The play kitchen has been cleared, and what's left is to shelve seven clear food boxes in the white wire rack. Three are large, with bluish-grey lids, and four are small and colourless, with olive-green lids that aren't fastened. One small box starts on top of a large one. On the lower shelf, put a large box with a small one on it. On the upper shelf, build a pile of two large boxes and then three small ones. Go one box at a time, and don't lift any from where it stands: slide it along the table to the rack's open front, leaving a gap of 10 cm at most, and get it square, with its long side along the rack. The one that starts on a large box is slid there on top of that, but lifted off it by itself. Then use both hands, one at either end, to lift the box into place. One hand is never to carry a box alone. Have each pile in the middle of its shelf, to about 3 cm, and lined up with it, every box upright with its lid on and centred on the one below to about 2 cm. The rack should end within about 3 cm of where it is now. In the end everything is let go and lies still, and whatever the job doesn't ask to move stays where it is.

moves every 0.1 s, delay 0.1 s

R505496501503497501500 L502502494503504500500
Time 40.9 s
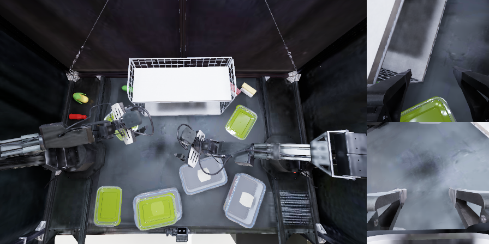C577 R497675259425566508464469412060 L463657289552575542535526410060

R510493502507495501500 L504504489505508501500
R516482503514488504500 L513503478511518500500
R520472502520483507500 L518502471515524499500
R522467499524477508500 L522501463518530498500
R523466495526474509500 L523503460519533498500
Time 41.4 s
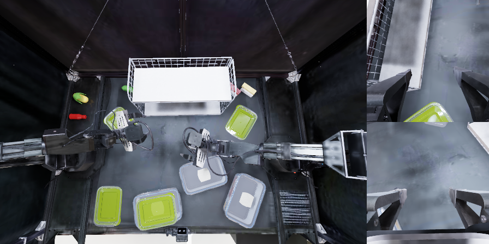C577 R503673259424564508475482405060 L466658282558570540520535409060

R523466491528472508500 L523503458518534499500
R523469488528471508500 L521504458517534500500
R522472485527471507500 L520504459514534501500
R522474484527472507500 L519504460513533502500
R523479483527472505500 L519502450509537501500
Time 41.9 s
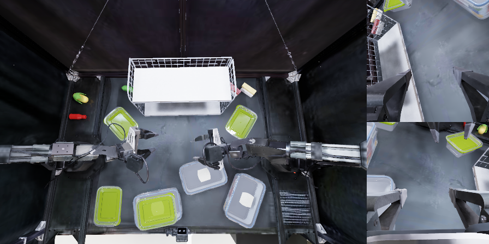C577 R514660256415553497518524405060 L476660262577561520473559423060

R523482482527472504500 L522497438505541498500
R524489483527472502500 L526492452508536497500
R525493483527473501500 L529488471512528495500
R527498483528473499500 L531489482515523495500
R528501482528473497500 L532490483516523496500
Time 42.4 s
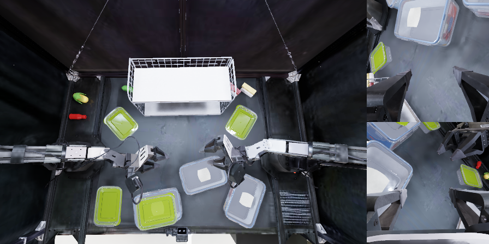C577 R524653249417554483551559438060 L485661244578561488440568458060

R530507482528473496500 L530493474516527499500
R531511483528473495500 L527494467516530500500
R532516483526473493500 L524496463517531502500
R532518486525475493500 L522497463518530503500
R530519488521478493500 L519496467518526502500
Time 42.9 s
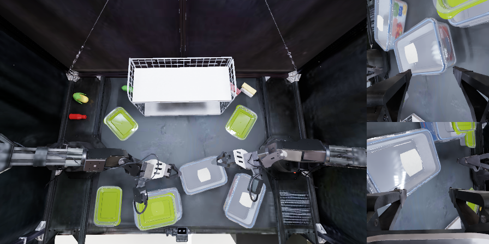C577 R537657243430568477571570491060 L495662230568568471430571504060

R527518489518481493500 L516495471516523501500
R519514492512486495500 L513493479512516499500
R512510493508490497500 L511492487508509498500
R506506496504495498500 L509490494503504497500
R502504496502498499500 L507490498501501497500
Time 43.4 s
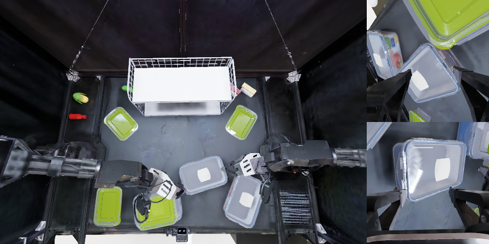C577 R547662240440577479574563523060 L499664220556577468433564536060

R500502497 L507490501
R500502497 L506490501
R499501497 L507489500
R499501497 L506489500
R499501497 L506489500499499497500
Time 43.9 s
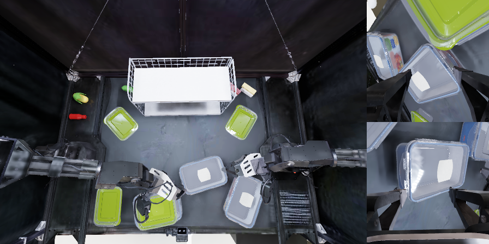C577 R547663239441578479574562525060 L499664220556577469433564538060

R499501497 L506489500499499497500
R498500497 L506489500
R499501497 L506489500499499497500
R499501497 L506489499498499497500
R499501497 L506489500498499497500
R499501497 L506489500
R499501497 L506490501
R499501497 L506490501
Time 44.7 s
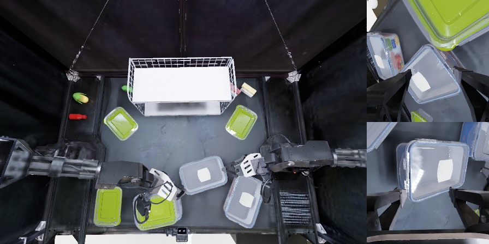C577 R547663239441578479574562525060 L499664219556577468433564537060

R499501497 L506490501
R499501498 L506490501
R499501498 L506490501
R499501498 L506489501
R499501498 L506490501
R499501498 L506489501
R499501498 L506490501
R499501498 L506490501
R499501498 L506490502
R499501498 L506490501
R500507497 L508493500500499497500
R500512496 L509496499500499497500
R500522494 L511505499499498497500
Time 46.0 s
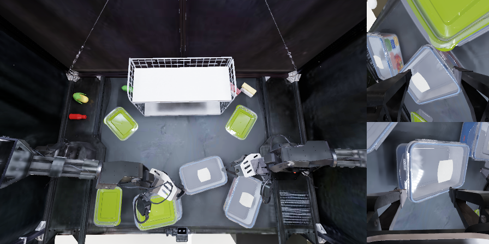C577 R547664239441578479574563524060 L499665219555577468433564538060

R500529493499499500500 L511513499499498497500
R498532494 L511519501499498497500
R496533496 L509523503
R490522496 L513514505499498498500
R485512496498502500500 L518505508499497498500
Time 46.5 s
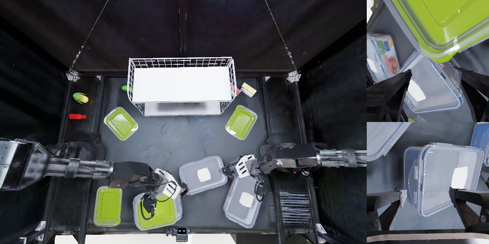C577 R546674238441577478572563527060 L503673219557576468434565538060

R485504495 L519495509499497498500
R484498495 L521488511499497496500
R486496495499501501500 L519486512499497496500
R487495495 L518485513500497495500
R488493498500501503500 L516484516500496495500
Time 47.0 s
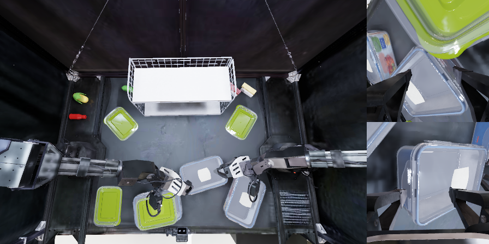C577 R542678237441578478574563525060 L507677220556577469433564537060

R488492499500501503500 L517481521501495493500
R485490505499503504500 L514479529501492492500
R483490511500504504500 L511477538500490492500
R478490522499507505500 L505478551500487491500
R475490530499510505500 L501478561500484491500
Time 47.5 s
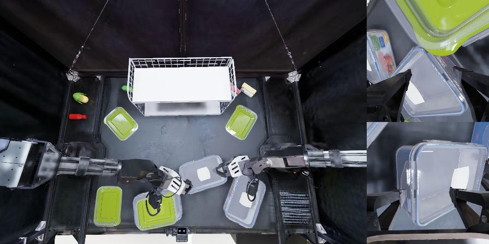C577 R541678238440577480574563523061 L506677222557576469433565536060

R471489536498513505500 L496479569500481491500
R470489538498513505500 L493480572500479492500
R467489540498513506500 L490482574500478492500
R466488541499513506500 L488483572500479492500
R464488540499513506500 L485483570500479493500
